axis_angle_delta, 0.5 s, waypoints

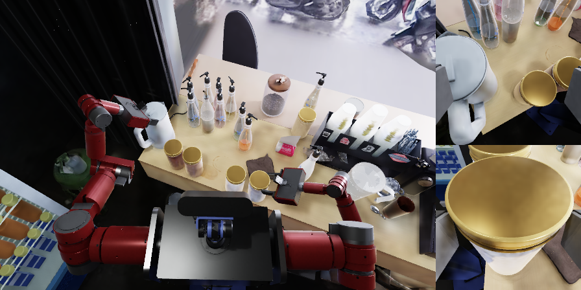R 307 -215 174, 31 77 -56, 93 -37 0, 76. L 526 301 355, 40 -50 -77, -74 -67 5, 78. Camera -128 -8 1232, 51 1 -86, 3 -100 0

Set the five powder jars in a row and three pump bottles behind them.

right position: 0.2 0.8 -1.0; rotation: -0.61 -0.46 -0.65 0.3; gripper: 5.6
left position: -0.1 0.0 0.0; rotation: -0.22 -0.89 0.40 0.1
